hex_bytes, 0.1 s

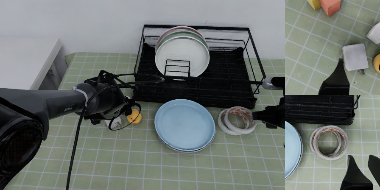R 327 512 357, 2 86 51, 100 1 -5, 29. L -117 552 416, -13 88 45, 95 -1 30, 63. Camera 615, -3 75 66, 100 4 0

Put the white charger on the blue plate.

800800800800800800B1B8017FF7FB8008008005F0
